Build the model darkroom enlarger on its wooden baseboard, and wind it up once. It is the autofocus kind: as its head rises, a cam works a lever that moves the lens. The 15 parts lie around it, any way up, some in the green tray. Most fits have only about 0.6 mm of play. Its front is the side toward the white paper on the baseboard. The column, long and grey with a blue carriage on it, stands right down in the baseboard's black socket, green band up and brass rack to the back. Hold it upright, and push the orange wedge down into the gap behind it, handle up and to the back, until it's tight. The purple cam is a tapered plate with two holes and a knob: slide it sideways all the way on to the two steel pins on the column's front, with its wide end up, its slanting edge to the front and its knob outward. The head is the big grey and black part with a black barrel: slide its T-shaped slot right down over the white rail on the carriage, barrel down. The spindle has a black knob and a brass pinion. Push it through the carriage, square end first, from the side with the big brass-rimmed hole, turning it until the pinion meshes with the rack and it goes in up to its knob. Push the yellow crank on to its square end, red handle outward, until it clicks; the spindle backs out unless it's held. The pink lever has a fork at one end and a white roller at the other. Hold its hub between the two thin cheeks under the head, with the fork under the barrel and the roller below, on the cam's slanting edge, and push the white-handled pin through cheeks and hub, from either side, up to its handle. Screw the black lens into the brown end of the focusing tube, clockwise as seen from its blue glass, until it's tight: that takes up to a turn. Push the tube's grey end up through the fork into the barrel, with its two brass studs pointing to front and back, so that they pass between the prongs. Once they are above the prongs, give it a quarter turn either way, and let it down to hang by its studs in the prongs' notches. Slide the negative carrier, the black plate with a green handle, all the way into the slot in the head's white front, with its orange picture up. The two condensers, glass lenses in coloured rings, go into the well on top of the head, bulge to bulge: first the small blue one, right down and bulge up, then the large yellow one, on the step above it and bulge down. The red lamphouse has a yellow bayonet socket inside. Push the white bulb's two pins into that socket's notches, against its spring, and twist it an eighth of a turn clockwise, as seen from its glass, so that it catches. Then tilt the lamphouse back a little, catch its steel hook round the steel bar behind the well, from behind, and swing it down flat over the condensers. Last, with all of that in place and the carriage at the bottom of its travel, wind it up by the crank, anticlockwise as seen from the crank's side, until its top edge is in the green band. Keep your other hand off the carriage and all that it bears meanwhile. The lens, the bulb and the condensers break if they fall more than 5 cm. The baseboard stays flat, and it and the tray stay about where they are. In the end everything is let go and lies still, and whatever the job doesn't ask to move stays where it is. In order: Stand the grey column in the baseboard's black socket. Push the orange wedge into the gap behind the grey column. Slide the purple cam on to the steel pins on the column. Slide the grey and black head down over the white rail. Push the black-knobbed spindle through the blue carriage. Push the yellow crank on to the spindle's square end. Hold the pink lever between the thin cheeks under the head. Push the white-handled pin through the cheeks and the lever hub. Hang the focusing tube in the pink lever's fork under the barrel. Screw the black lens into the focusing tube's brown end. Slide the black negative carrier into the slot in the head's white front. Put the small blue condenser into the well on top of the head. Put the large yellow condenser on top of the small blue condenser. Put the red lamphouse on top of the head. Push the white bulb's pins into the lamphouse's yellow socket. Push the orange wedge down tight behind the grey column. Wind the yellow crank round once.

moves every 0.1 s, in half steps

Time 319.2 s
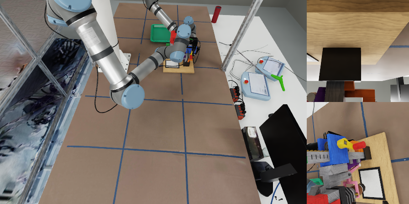C555 R548685494510583555483556419040 L585725524496534406600499495017

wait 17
L500502500
L500504500
L500506500
L500508502
L500508502
L500508502
